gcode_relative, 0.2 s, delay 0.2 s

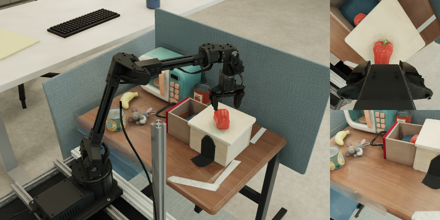R 360 -144 175, 0 -4 -100, 81 -59 2, 55. Camera -337 -606 734, 58 58 -58, 71 -71 0

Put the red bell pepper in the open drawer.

G91 G1 X0.0 Y0.1 Z-0.3 A0.0 B0.0 C0.0 S55.5
